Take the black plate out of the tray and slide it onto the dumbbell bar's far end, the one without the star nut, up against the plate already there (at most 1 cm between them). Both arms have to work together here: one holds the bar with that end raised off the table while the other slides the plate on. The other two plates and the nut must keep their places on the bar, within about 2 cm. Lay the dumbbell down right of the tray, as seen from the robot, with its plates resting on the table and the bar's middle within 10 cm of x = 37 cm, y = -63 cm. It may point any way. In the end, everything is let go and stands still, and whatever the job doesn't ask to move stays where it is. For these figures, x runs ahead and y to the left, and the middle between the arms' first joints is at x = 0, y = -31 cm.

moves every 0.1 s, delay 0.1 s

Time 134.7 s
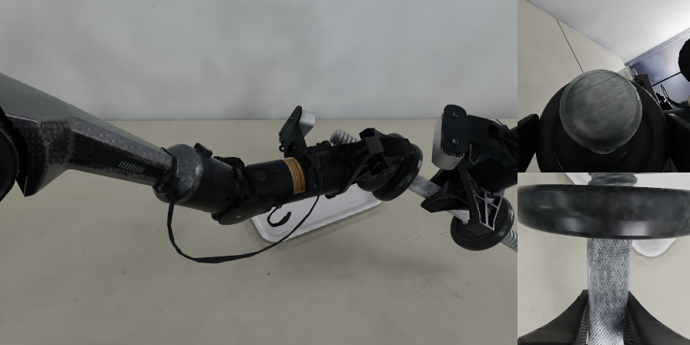C541 R561584328468589531538482591024 L544571335592512538529416455094

L507509498
L505508499
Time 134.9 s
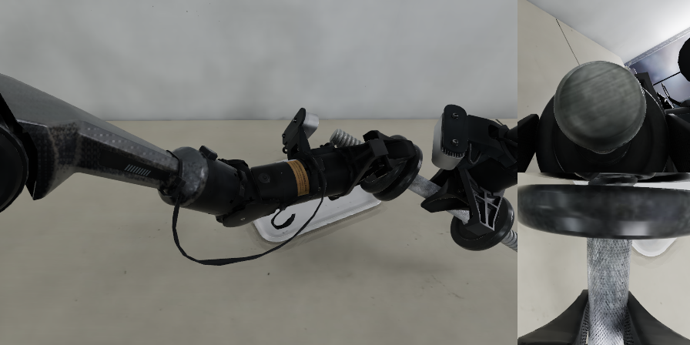C541 R561584328468589531538482591024 L546571335592511538529416455094

L502507499
L501505500
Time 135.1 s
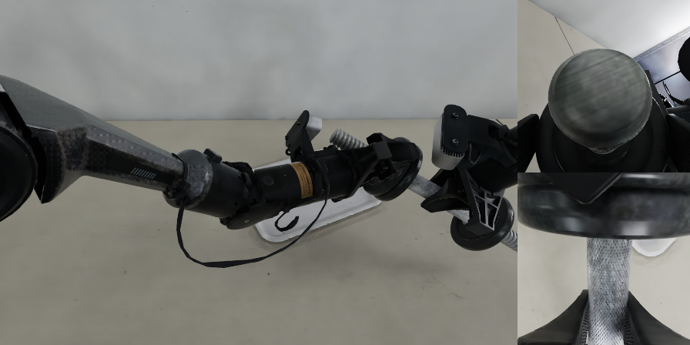C541 R561584328468589531538482591024 L546572335592511538529416455094

L501505499
L500505499
L500505500
L500505500
L500505500
L500504500
L500504500
L500504499
L500504499
L500504499
L499504500
L499504500
L500504500
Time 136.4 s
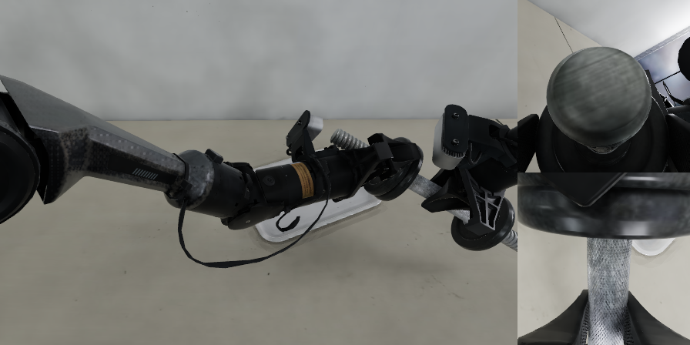C541 R561584328468589531538482591024 L547572335592511538529416454094

L500503499
L500503499
L500503500
L499503500
L499502500
L500502500
L500502499
L500502500
L500502500
L499502500499500501514
L500502500500500501507
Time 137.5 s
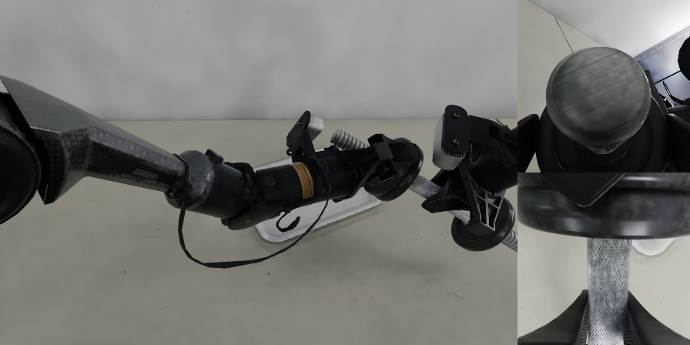C541 R561584328468589531538482591024 L547572335592511538529416454094

L500502500500500501505
R499498501 L500502499
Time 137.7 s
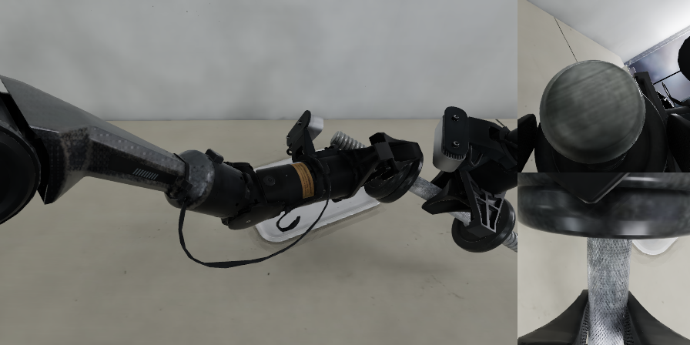C541 R561585327468590530537483591024 L547572335592511538529416454099

R499497504 L499503499
R499496505 L499503500
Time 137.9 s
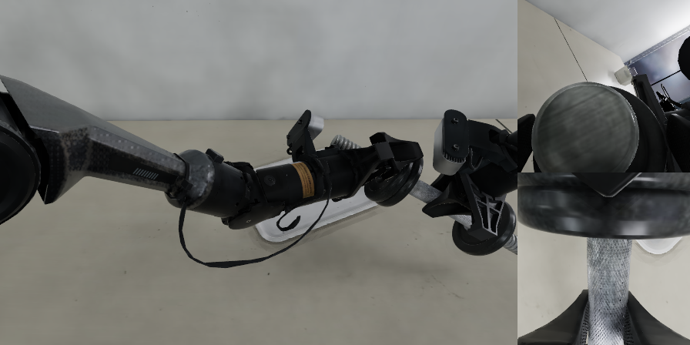C541 R561585326468590529537483591024 L547572335592511538529416454099

R499496505 L496502498
R499496505 L492501496
R499496505 L481499492
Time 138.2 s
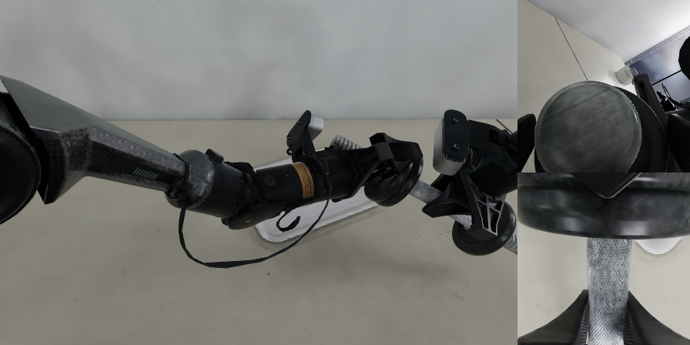C541 R561585326468590529537483591024 L546572335592512538530416454099

R499496505 L471494488
R501496505501502500490 L463488485
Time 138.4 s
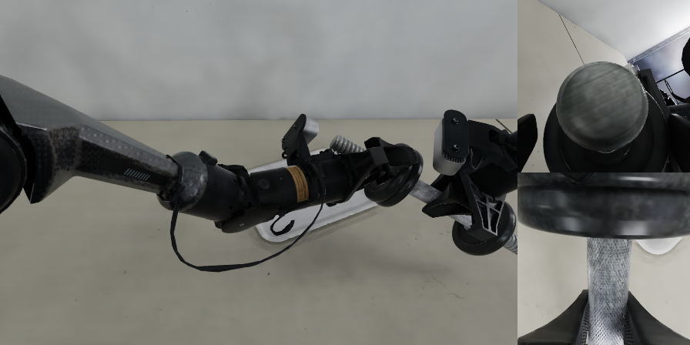C541 R561585326468590529537483592024 L542573333591514538531416455099

R503497506500503500490 L461485484
R504497506500504500490 L465485484
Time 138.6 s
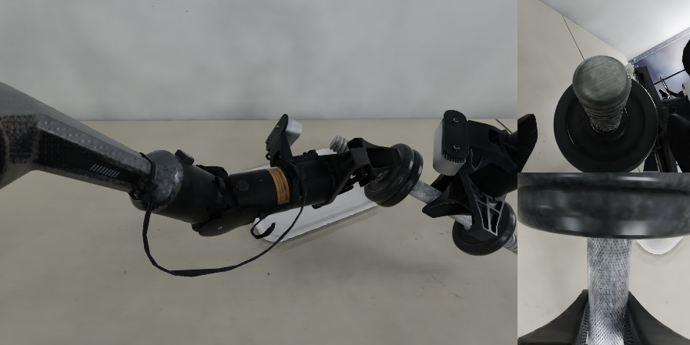C541 R561585326468590529536483592024 L535571331591514539532416456099

R508499508498508499490 L465483484
R512500510497511498490 L464483483
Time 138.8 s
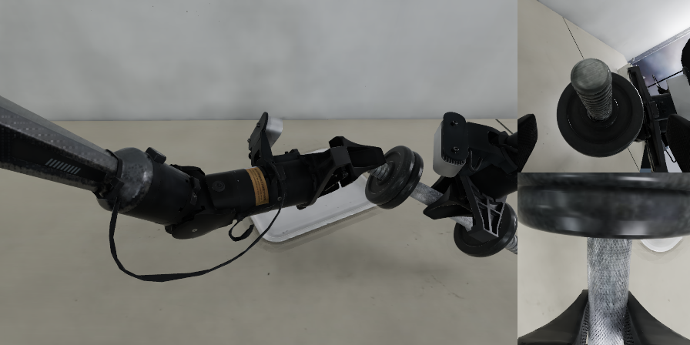C541 R562586326469591528537485592024 L530569328591514539531416455099

R513499511498511498490 L470485485
R518501512496514497490 L476488487
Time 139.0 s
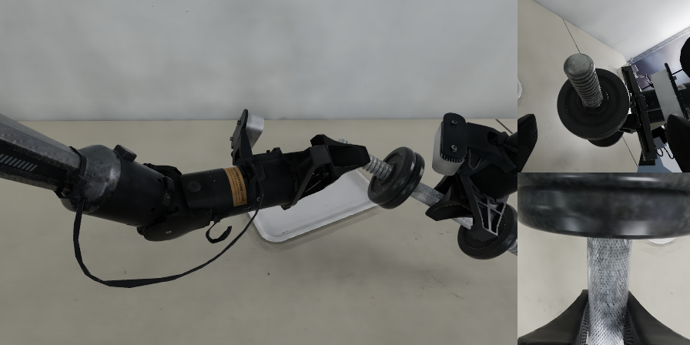C541 R564587326472592526541487590024 L525567327591513539531417455099

R524503513495517496490 L481490489
R530505514493521495490 L488493492
